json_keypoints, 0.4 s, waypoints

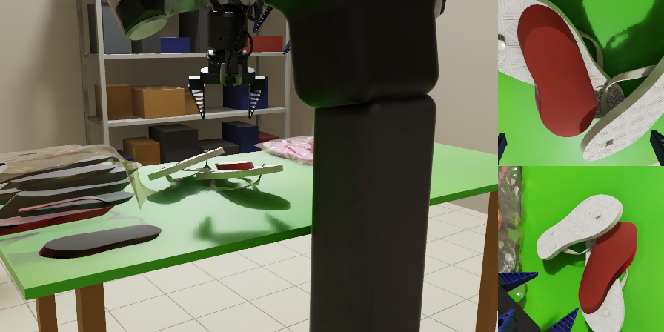R 393 -169 344, 34 45 -83, 0 -88 -48, 103. L 349 -5 178, 14 -8 -99, 54 84 1, 102. Camera -648 695 347, 77 -59 -23, -61 -79 0
{"right": {"points": [352.3, -222.6, 442.7, 392.6, -114.3, 373.0, 393.0, -222.7, 314.0]}, "left": {"points": [332.0, 4.1, 296.8, 381.8, 46.4, 179.1, 315.8, -56.5, 177.7]}}

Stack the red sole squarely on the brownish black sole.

{"right": {"points": [352.2, -222.8, 442.8, 392.5, -114.5, 373.1, 392.8, -222.9, 314.1]}, "left": {"points": [348.7, -45.0, 287.8, 395.9, -0.1, 169.6, 338.0, -109.1, 169.6]}}
